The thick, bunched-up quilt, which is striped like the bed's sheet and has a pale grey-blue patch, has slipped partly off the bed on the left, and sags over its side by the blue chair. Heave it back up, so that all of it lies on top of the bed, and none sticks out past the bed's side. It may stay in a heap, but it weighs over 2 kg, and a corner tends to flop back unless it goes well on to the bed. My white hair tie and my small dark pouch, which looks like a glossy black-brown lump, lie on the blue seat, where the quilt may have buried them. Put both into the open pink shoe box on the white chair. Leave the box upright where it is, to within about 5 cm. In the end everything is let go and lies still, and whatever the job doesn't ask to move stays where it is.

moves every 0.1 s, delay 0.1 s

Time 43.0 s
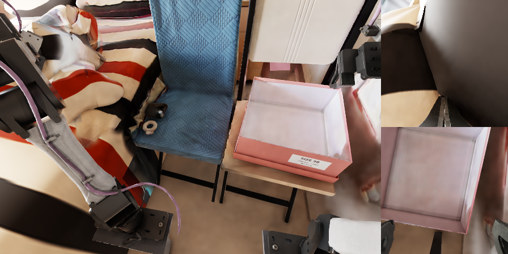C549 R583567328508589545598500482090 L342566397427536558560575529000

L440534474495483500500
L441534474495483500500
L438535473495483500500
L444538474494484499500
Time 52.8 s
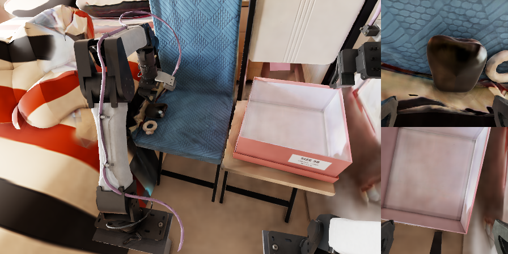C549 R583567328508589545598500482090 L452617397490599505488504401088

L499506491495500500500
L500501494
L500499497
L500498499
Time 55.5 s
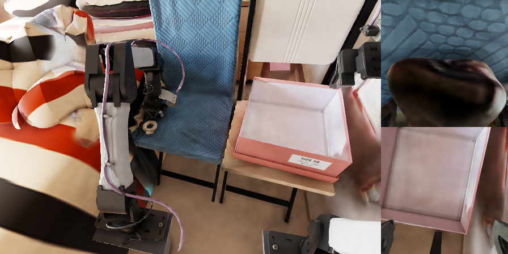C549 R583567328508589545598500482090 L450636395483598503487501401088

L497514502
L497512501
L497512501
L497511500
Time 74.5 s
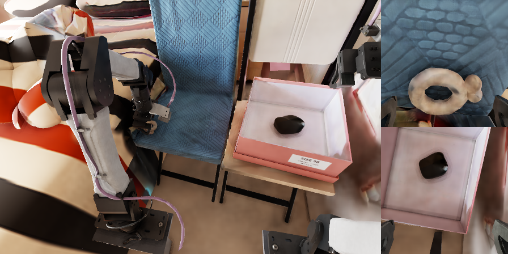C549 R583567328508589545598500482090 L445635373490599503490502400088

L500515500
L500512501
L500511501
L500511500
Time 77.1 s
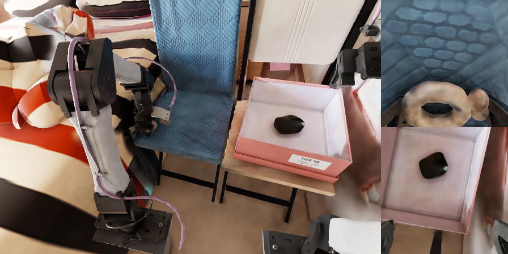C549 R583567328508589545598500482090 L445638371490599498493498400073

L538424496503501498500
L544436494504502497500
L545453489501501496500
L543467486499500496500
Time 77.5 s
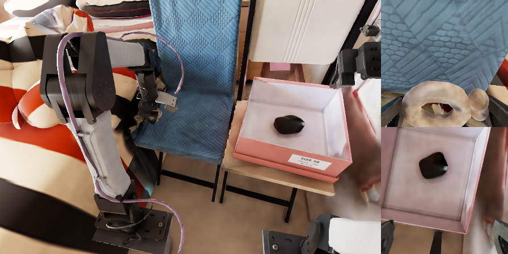C549 R583567328508589545598500482090 L458620372491600504489503401073

L531476490500499497500
L533475494502499496500
L536472495503499495500
L543467498505500495500
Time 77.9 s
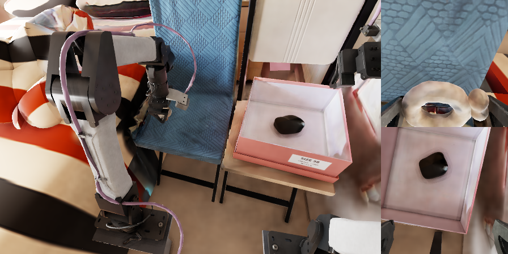C549 R583567328508589545598500482090 L467616369492600502489501401073

L536471498504500495500
L535472496504500495500
L536473495503499495500
L541470496504500495500
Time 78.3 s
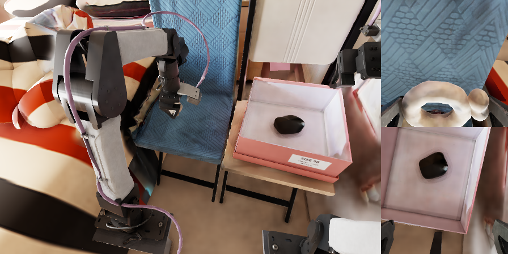C549 R583567328508589545598500482090 L477611369495600505488504401073

L535474496503500495500
L535478495502500495500
L536480494501499496500
L542478495501500495500
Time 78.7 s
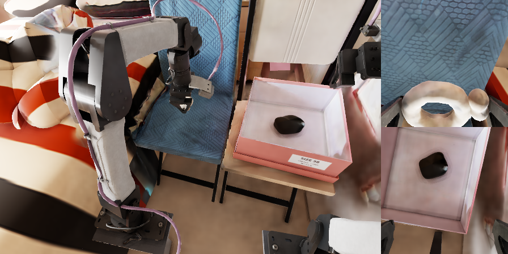C549 R583567328508589545598500482090 L488605368499600509487508401073

L535482495501501496500
L535483494500500496500
L536483493500500496500
L542481494501500496500
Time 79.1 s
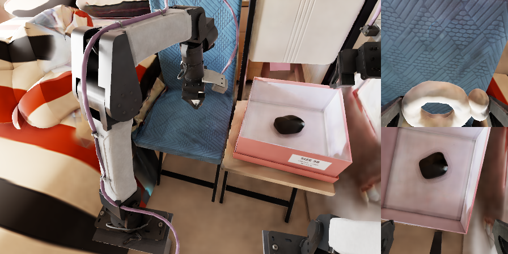C549 R583567328508589545598500482090 L499599368501599510487510401073

L535484493501501496500
L535486491501500496500
L536488491500500496500
L544487492501500495500
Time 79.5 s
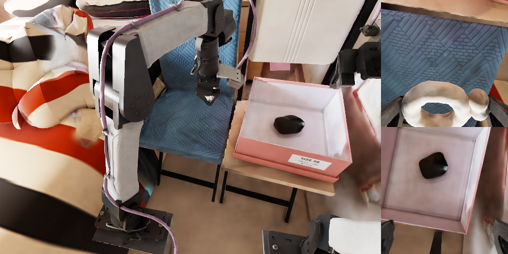C549 R583567328508589545598500482090 L510595366504599512486512402073

L536490493501501495500
L536493489501501494500
L538493489501500493500
L546493491502500492500
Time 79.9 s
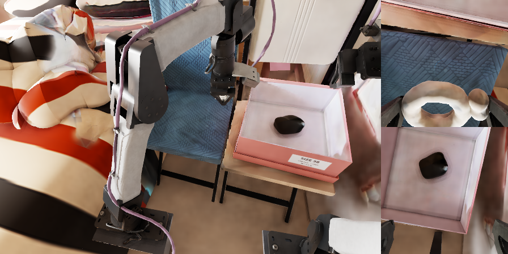C549 R583567328508589545598500482090 L521594364508599513485514402073

L540493493502501493500
L540496490502501493500
L541497490502501492500
L547496490503500491500
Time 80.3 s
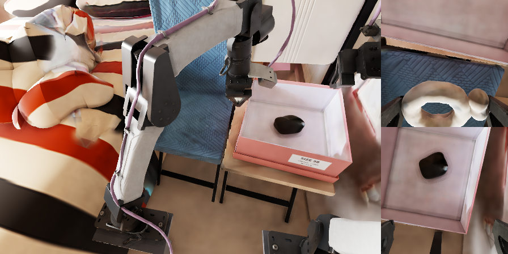C549 R583567328508589545598500482090 L532594361512598514484516403073

L541496493503501491500
L543500492504501490500
L543503493504501489500
L549507493505501488500
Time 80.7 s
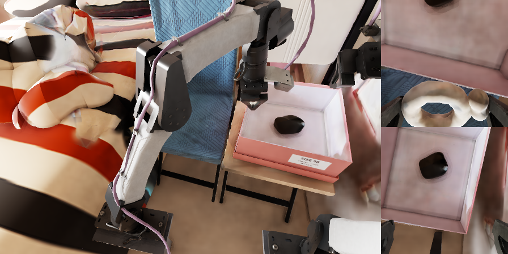C549 R583567328508589545598500482090 L543595357518597517484520403073

L539508495503501491500
L534520495500501496500
L528529497498500500500
L527535498496500502500
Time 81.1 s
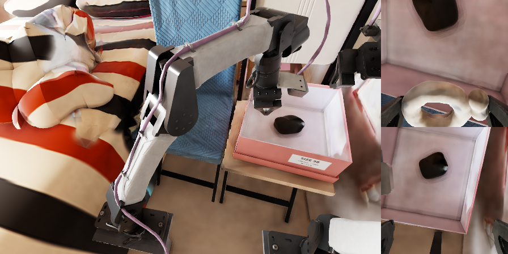C549 R583567328508589545598500482090 L552602355520597516483520403073

L521523499
L515521496498500501500
L510523495498501502500
L510531496497501503500
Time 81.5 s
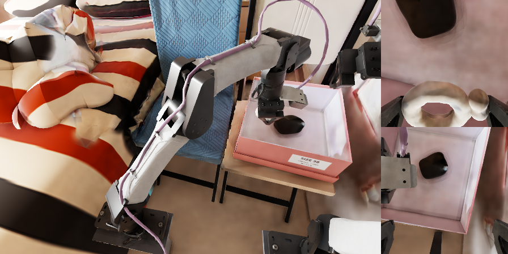C549 R583567328508589545598500482090 L555612355515598513484515403073

L509529497497501503500
L509532497497501503500
L511525498498501502500
L512521498499501501500
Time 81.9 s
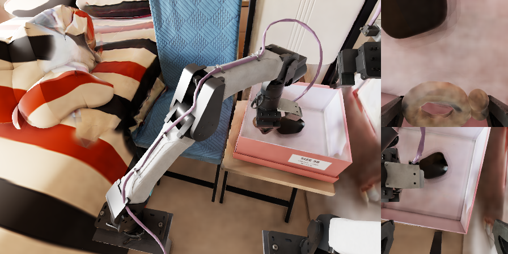C549 R583567328508589545598500482090 L554625355507599507483509402073

L512520498499501500500
L509517496499501501500
L509513497
L510510498500501499500
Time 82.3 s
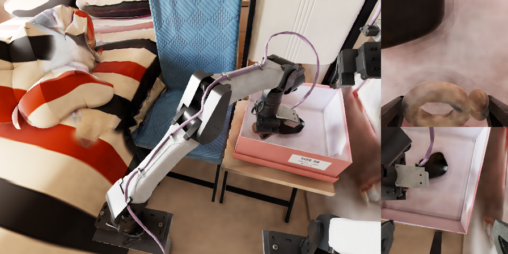C549 R583567328508589545598500482090 L555632355504600505483506402074

L509507498
L509508498500501499500
L509508498500501500500
L509509498
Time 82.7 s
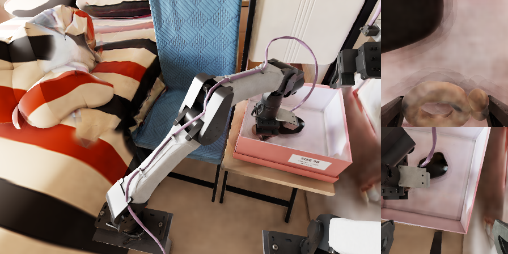C549 R583567328508589545598500482090 L555635355504600505483505402074

L508508497
L506504496
L506502496
L505502495
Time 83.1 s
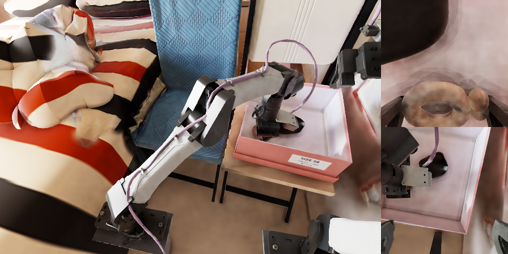C549 R583567328508589545598500482090 L556637355503600505483505402074

L505501496
L505501496
L505501496
L505501496
L503501498
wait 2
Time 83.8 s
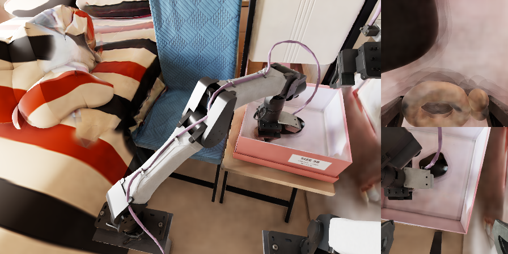C549 R583567328508589545598500482090 L557637354504600505482506402074

hold
hold
hold
L499501500499500501516
L500501500499500501516
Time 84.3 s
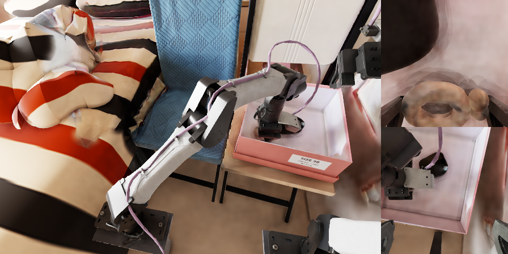C549 R583567328508589545598500482090 L557637354504600505482506402076

L500500500499500500510
L500497499
L500496499
L500496499
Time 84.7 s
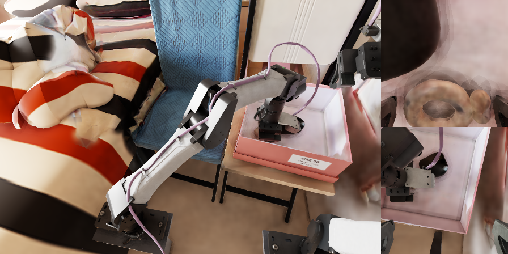C549 R583567328508589545598500482090 L558638354504600505482505402088

L500474499502500496500
L501452499505501492500
L501431500507501489500
L507412504510500484500
L509427505509500485500
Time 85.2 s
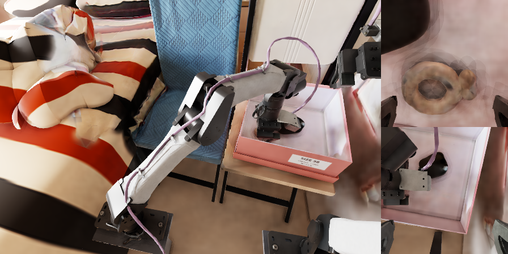C549 R583567328508589545598500482090 L556630353506600506482507402088

L506432503508501487500
L503437501508501488500
L503431501508501487500
L503417501510500485500
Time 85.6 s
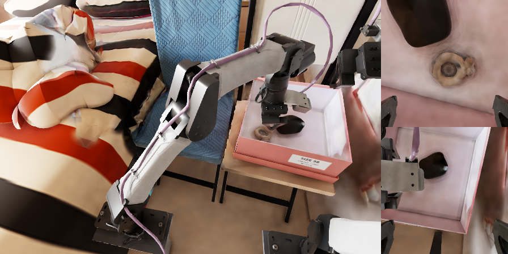C549 R583567328508589545598500482090 L557611354518598513483516403088

L503428501509500487500
L502448501507501490500
L499470500504500494500
L499483500502500497500
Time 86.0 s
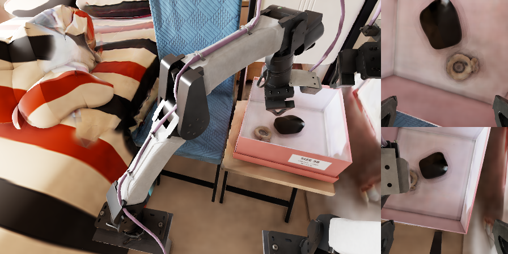C549 R583567328508589545598500482090 L558597354526595519485524404088

L500485500502500497500
L501484500502500496500
L502484501503500496500
L502484501503500496500
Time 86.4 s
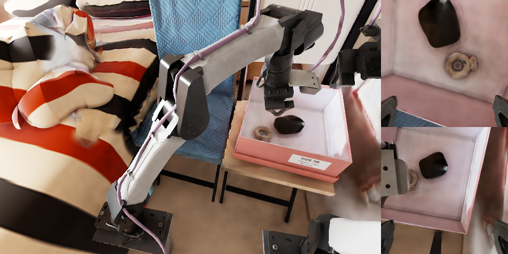C549 R583567328508589545598500482090 L558596354526595519485523404088

L502487501502500496500
L502492502502500497500
L503498502
L503503501
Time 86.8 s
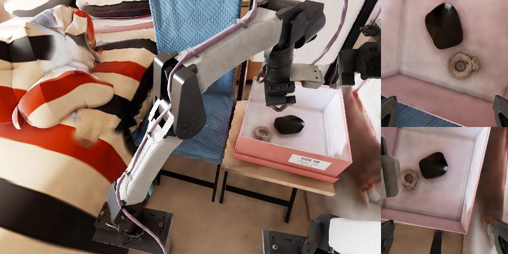C549 R583567328508589545598500482090 L558592354529593521486526404088

L501506501
L500506500
L499506500
L499505499
